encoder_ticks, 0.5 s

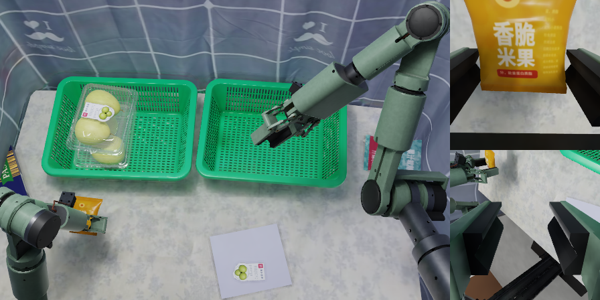R joints 161 -93 -61 -71 44 141 21, 447 -104 320, -25 66 -71, 24 -67 -71, 34. L joints 57 115 -79 -126 11 143 -22, 340 273 95, 21 -12 -97, -9 -99 11, 60. Camera 17 -39 1180, 42 1 -91, 3 -100 0
3875,991,1356,1238,2546,3651,2292,34,2699,3355,1154,612,2175,3678,1803,60

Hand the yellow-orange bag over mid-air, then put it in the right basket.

3875,991,1356,1238,2546,3651,2292,35,2652,3342,1186,655,2063,3567,1870,53
